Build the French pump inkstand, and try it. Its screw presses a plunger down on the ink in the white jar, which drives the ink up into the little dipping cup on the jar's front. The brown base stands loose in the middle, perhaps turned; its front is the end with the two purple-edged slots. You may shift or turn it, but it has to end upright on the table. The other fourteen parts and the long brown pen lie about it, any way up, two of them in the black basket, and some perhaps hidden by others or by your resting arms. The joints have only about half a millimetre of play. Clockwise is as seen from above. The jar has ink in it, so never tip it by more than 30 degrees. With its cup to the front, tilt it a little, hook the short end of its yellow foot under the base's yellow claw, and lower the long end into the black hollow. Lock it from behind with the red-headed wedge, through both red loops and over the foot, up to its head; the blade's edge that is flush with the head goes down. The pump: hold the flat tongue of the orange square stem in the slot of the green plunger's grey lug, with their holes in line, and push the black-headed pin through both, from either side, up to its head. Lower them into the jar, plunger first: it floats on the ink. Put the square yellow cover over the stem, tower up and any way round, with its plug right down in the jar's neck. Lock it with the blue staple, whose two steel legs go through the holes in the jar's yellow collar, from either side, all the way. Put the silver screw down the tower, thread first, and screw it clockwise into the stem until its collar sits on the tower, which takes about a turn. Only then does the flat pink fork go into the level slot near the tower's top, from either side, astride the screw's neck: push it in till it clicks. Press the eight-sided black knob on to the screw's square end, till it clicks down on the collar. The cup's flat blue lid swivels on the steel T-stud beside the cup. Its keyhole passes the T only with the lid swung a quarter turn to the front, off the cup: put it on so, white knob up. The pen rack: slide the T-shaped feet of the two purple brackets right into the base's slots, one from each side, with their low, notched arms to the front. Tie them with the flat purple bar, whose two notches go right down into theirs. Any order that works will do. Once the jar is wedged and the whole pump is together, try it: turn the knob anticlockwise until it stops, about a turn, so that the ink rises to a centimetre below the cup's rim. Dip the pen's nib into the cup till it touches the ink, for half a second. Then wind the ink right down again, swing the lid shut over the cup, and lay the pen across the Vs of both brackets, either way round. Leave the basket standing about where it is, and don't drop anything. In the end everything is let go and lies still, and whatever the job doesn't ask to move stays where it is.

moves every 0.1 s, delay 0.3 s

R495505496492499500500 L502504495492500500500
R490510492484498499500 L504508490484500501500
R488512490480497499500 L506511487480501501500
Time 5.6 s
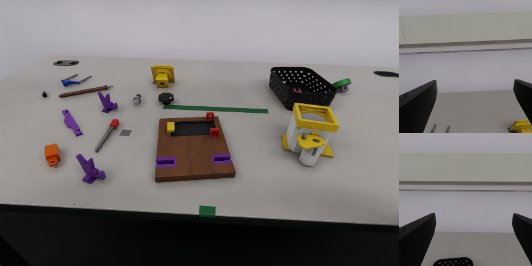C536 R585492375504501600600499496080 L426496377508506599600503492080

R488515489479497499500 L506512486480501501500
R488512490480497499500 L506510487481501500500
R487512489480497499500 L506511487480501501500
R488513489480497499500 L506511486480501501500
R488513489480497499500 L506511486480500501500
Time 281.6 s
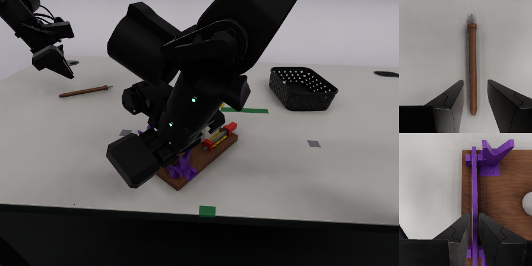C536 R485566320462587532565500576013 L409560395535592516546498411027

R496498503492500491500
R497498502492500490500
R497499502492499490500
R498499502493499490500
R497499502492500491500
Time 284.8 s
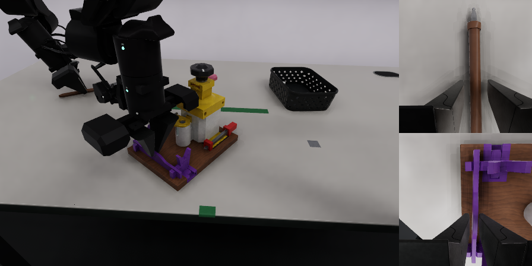C536 R481565323499600500565500576013 L414573397535592516546498411027

L500501500500500500485
L500500500500500500491
L500500499500500500491
L500500500500500500491
hold
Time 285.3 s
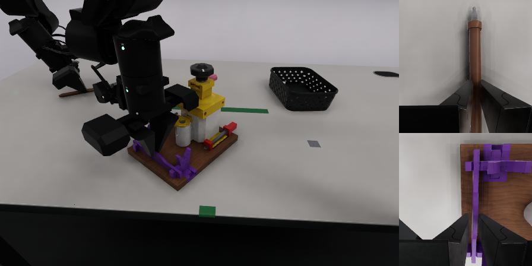C536 R481565323499600500565500576013 L414573397534593516547498412011

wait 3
R501486500 L500486498
R501472499 L501472497
R503464503500507501540 L504468490501495500491
R505465506500515501540 L508471481500491499491
R507468507499521500533 L510477476500487499491
R507470507499521500514 L511479474501487499491
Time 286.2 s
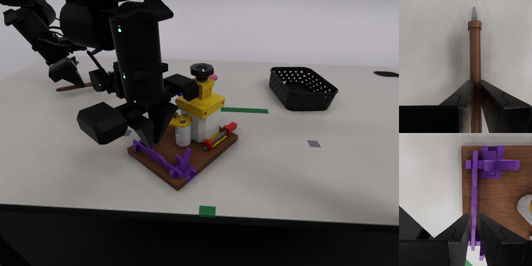C536 R481559323500600500565500576019 L414566396534593516547498412011

R507473507500521500500 L511480473501487499491
R507476508500521501500 L511481472500487498491
R507478508500521500500 L512480474501488498491
R507479508500521500500 L512479474501487499491
R507481507500520500500 L512480473501487499491
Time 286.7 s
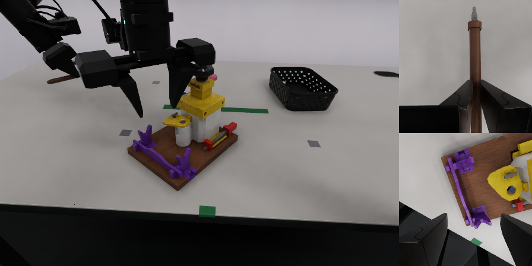C536 R484544326500600500587500550056 L419555384531592524564498424011

R506484507499520501500 L512480473501487499491
R507486508500521501500 L511481473501487499491
R507487508500521500500 L511480473500487499491
R506489508500521500500 L511480473500487498491
R506490508499521501500 L511480473501488498491
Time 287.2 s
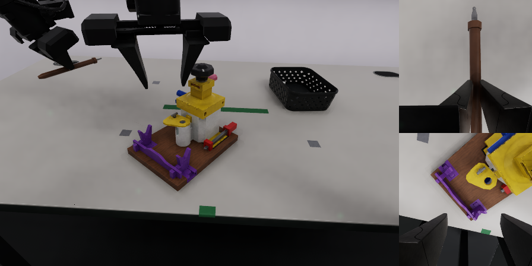C536 R487535330500600501599500517056 L426545371526591531580498440011

R507493508499521500500 L511480472501488498491
R506493508500521501500 L512479472501487499491
R507494507500520500500 L511480474500487499491
R507496507499520500500 L511481474500488499491
R507496508499521500500 L506489485500493499491
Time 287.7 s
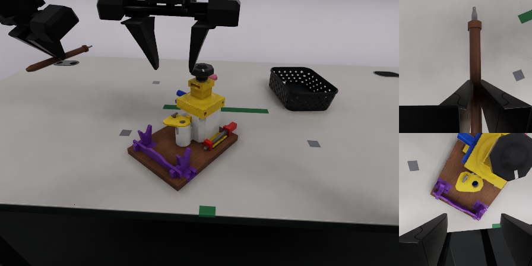C536 R490530334500600501598500481056 L431535357520591537591498458011

R506497508500521501500 L502497495
R506498508500521501500
R506499508500521500500
R506500508499521500500
R506500507499520500500
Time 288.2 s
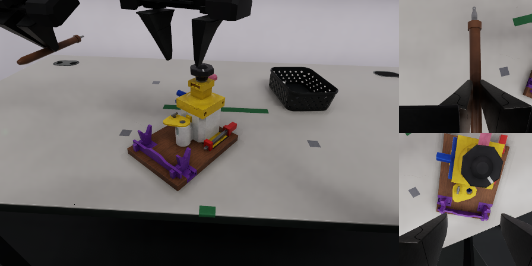C536 R493528337500600501585500448056 L435529350515591540596498471011

R507499508500521501500
R506500508500521501500
R506500508500521500500
R506500508500520500500
R504500504499512500500
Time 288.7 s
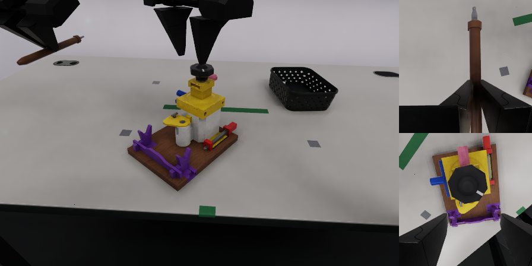C536 R496528341501600501562500421056 L435529350515591540596497470011

R504501504499511500500
R504500504500512500500
R504500505500513500500
R504499505500513501500
R504499505500512501500
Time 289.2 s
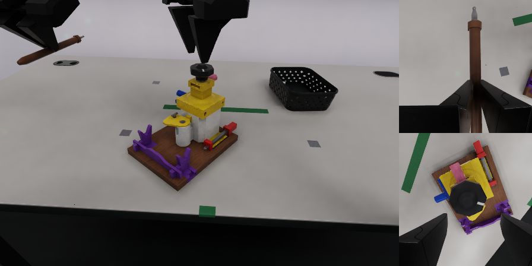C536 R498528344501600501539500408056 L435529350515591540596497470011

R504499504500513500500
R503499503500509500500
R501499502500504500500
hold
hold
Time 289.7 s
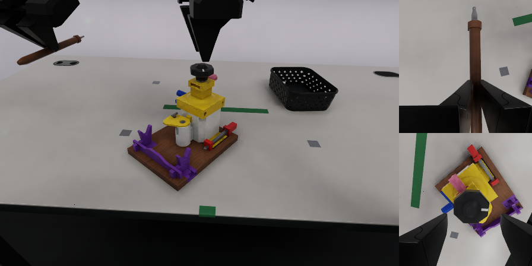C536 R500528347501600501518501402056 L435529350515591540596497470011

hold
hold
R500506501
R500511501500501500500
R500512501
R500510500
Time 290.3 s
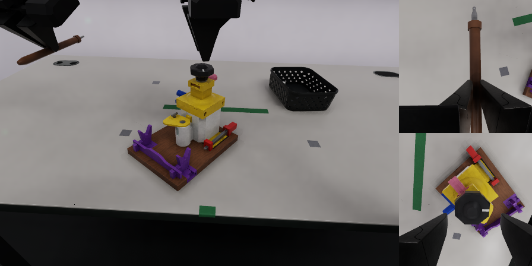C536 R500529347501600501516500401056 L435529350515591540596497470011

R500508500
R500506501
R499506500
R500507500
R500506500
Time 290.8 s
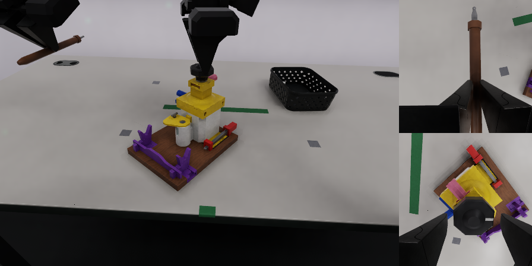C536 R500534347501600501516500401056 L435529350515591540596497470011

R500504500
R500502500
hold
R500499500501501500475
R500500500500501500475
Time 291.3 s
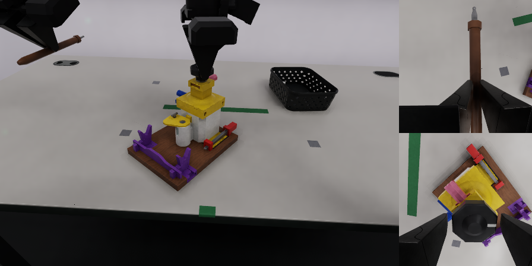C536 R500536347501600501516500401056 L435529350515591540595497470011

R500500500500500500483
R500500501500500500490
R500500500500500500490
R500500500500500500490
hold
